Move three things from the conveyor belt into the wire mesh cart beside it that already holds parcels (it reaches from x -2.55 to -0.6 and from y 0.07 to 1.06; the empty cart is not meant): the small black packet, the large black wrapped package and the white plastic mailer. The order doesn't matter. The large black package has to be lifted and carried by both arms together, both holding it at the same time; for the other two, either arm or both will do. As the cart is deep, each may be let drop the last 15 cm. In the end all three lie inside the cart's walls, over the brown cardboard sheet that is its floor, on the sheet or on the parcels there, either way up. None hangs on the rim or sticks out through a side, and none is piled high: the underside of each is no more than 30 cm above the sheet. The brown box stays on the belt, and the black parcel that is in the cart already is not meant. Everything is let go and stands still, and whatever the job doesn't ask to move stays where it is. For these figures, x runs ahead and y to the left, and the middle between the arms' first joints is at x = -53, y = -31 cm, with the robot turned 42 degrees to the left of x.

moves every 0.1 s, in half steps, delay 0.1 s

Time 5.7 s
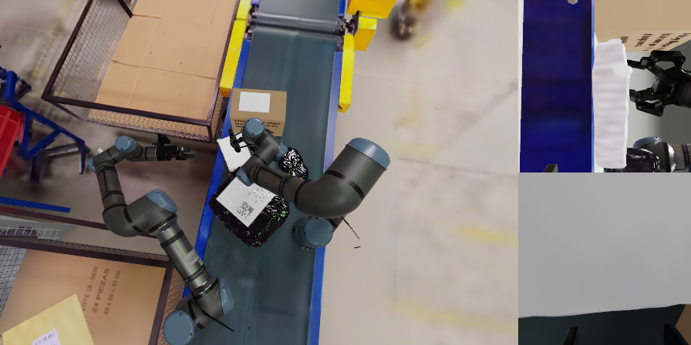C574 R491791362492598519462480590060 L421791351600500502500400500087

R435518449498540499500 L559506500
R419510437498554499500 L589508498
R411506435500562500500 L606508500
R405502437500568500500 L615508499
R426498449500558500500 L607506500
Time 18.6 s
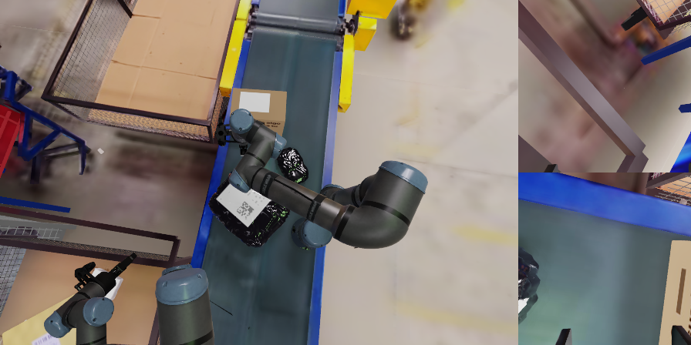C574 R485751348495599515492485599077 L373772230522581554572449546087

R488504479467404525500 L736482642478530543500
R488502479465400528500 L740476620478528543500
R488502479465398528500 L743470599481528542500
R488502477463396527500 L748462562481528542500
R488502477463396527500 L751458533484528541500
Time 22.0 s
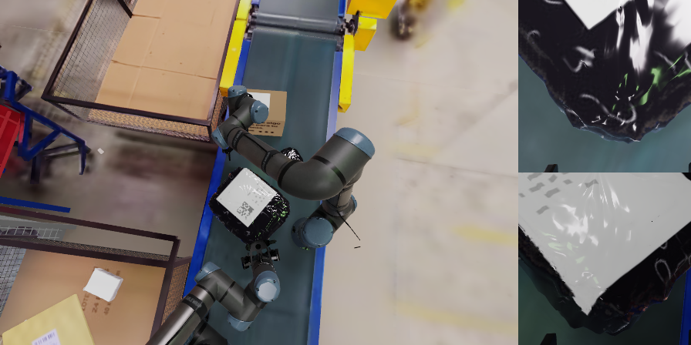C574 R480772332499578437402488487087 L502772235492596528597501523087

R503602460 L490598522
R505578469 L492574518
R505550480 L495546511
R503530488 L497528507
R501516494 L498514504
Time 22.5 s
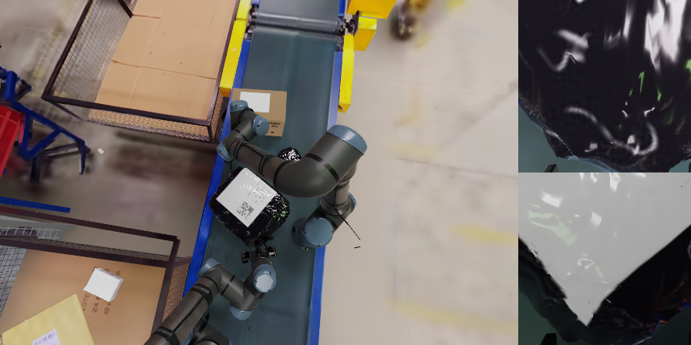C574 R481786326498578437402488487087 L500787238492596528598501522087

R502508496 L499506502
R501504498
hold
hold
hold
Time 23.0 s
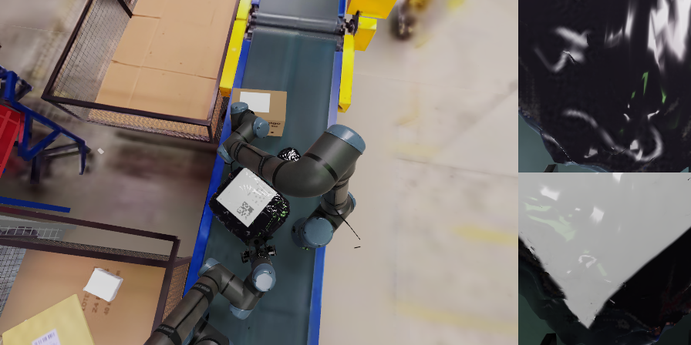C574 R481788326498578437402488488087 L500788238492596528598501522087

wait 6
R500498500500500500477 L502500501500500500477
R501498498500500500477 L501500503500500500477
R501500498500500500477 L501500503500500500477
hold
R501500498500500500486 L500500500500500500487
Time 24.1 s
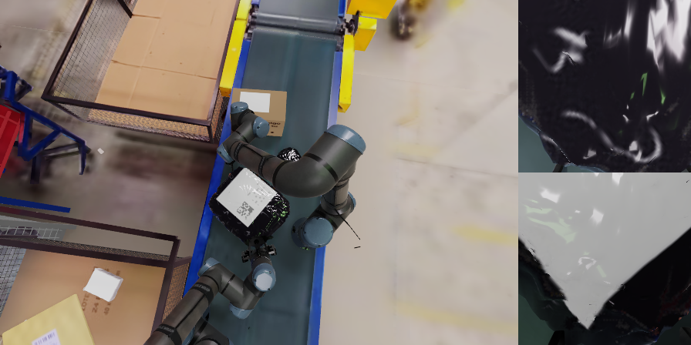C574 R481787326498578438402487488073 L501788238493596528598501522071

R502502495 L497500503
R498500499 L498498504
L498498504
L498498504
L498498504
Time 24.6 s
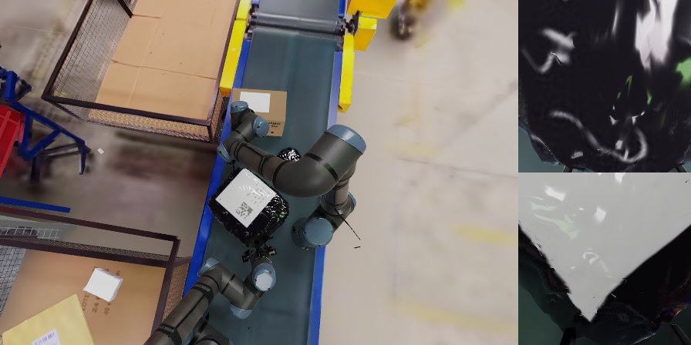C574 R480787327498578438402487488065 L501788238493596527598501522064

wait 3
R503502488 L495500511
R503502488 L495500511
R503490488 L497488512
R504478486 L497474512
R505450489 L498446510
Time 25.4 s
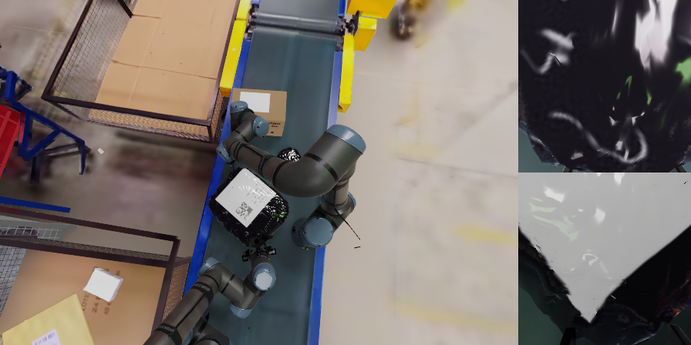C574 R480787326498578438402487488065 L500788238493596527598502522064

R505426489 L500418511
R504404491 L500394511
R503390493 L500380509
R503412493 L499402508
R503438493 L499428508
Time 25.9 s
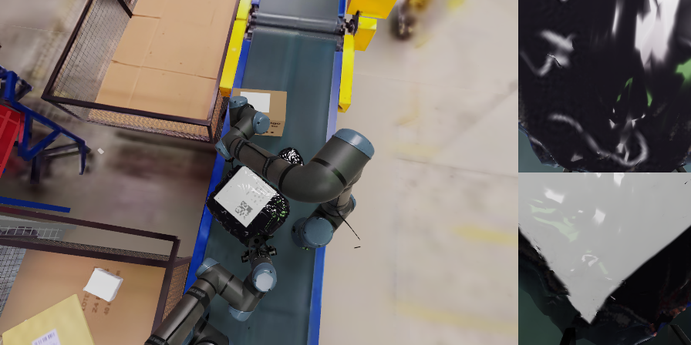C574 R480776326497579438402487488065 L500778238492596526598502522064

R503464493 L499456508
R502482495 L499474506
R502492495 L499484508
R502496495 L499488508
R502498495 L499490508
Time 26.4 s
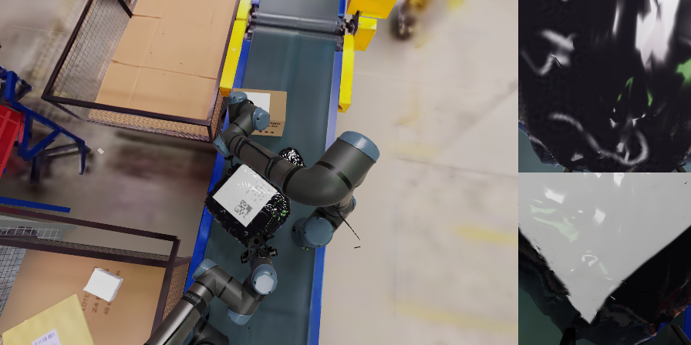C574 R480770326498578438402487488065 L500772238493596526598502522064

R502498495 L499492508
R502500495 L499492508
R502500495 L499492508
R502500495 L499492508
R502500495 L499492508
R494498495 L487490509
R484498497498502499500 L476490509504500500500
R475498497 L465490510503502497500
R468500499497504497500 L456490509
R465500500 L452490509
R462498501 L451490511
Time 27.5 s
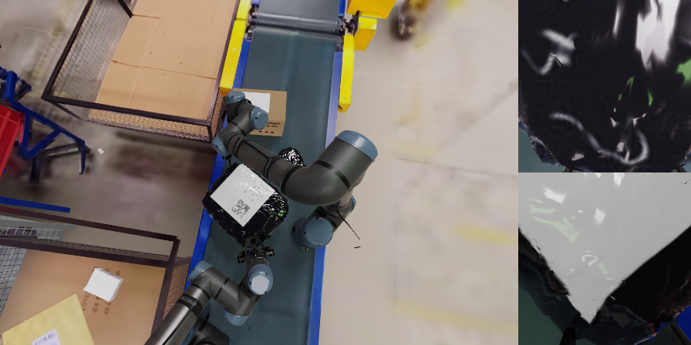C574 R477769327497578438401488488065 L497771238493596527598501521064

R462498501 L449490510503502499500
R462498501497504497500 L449490510
R470500498 L459490508
R470500498 L459492508503502499500
R470500498 L459492508
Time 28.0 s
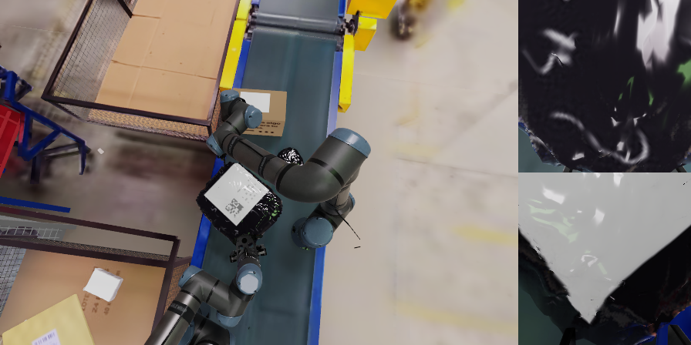C574 R472769328497578438401488490065 L490770239494596527598501520064

R468500499499504497500 L455492508503504497500
R465500500 L452492509
R463498499 L450492508
R462498501498504499500 L449492510
R462498501 L449492510503502499500
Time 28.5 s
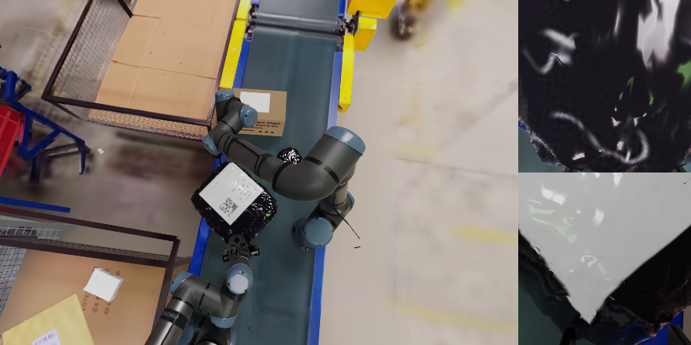C574 R467769328497578438401489492065 L483770239496596527598499518064

R462500501496504498500 L449492510503504499500
R470500499 L459492508
R468500499 L459492508
R468500499 L459492508
R466500498499502497500 L455492506501502498500
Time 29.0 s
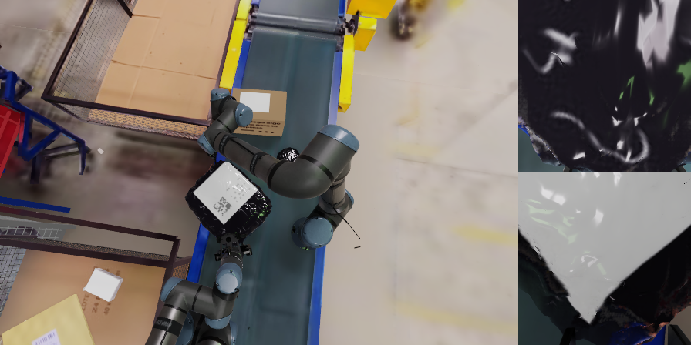C574 R461769329496578437401490494065 L477769240496596527599499516064

R463500499 L453494507
R463500499499504497500 L451494506501504498500
R463500499 L448494507
R462500501 L448494507
R461500500499504497500 L448494507503504497500
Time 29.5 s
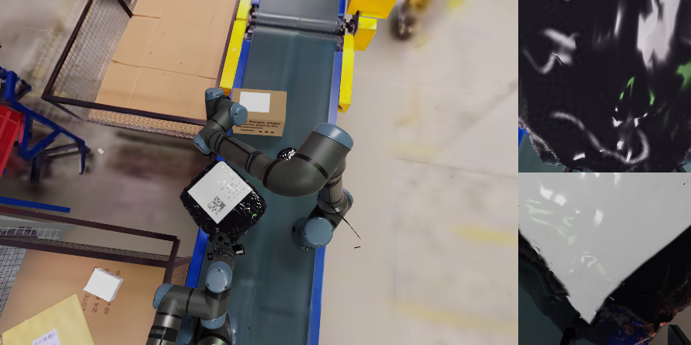C574 R456769330496578437401491495065 L470769240498596527599498515064

R468500499 L459494508
R468500499 L460494506
R468500499 L460494506
R466500498499502497500 L455494506
R464500497 L453496507503502499500
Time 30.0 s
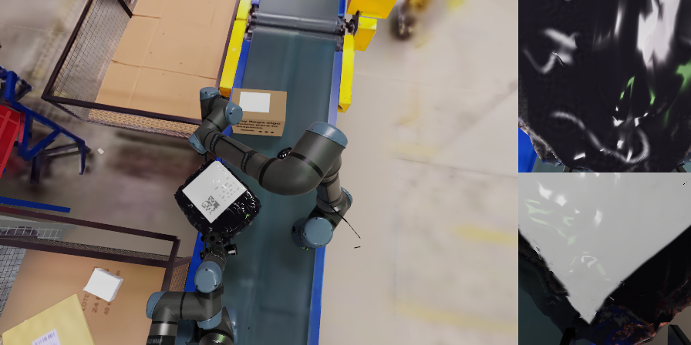C574 R451769330495578438400491497065 L463769240499596527599497513064

R464500497499504497500 L451496506
R462500496 L449496506503504499500
R462500496 L449496506
R460500497498504499500 L448494507
R467500496 L458494505
